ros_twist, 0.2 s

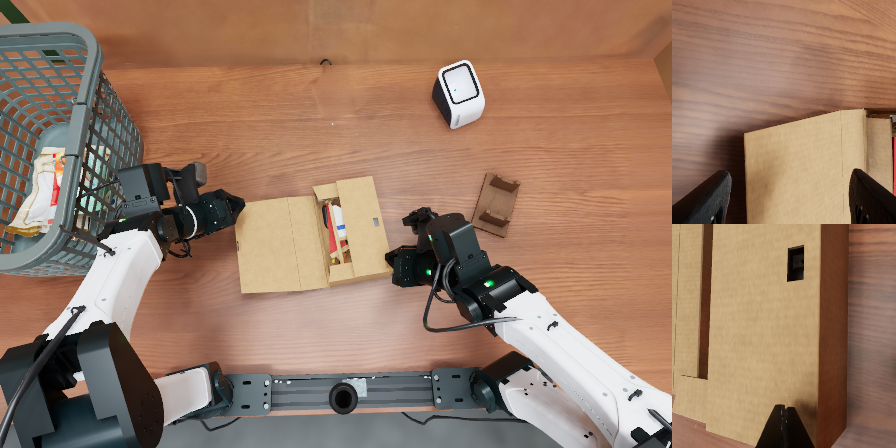R 234 -79 78, 37 52 -77, 14 -85 -51, 0. L 338 231 91, 48 -43 -76, 9 -84 53, 54. Camera 60 30 793, 33 -1 -95, -3 -100 0

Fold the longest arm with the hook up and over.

right_twist: {linear: {x: -0.012, y: -0.014, z: -0.027}, angular: {x: -0.06, y: 0.06, z: -0.01}}
right_gripper: {position: 0.000}
left_twist: {linear: {x: 0.002, y: -0.002, z: -0.061}, angular: {x: 0.01, y: -0.01, z: 0.00}}
left_gripper: {position: 0.055}
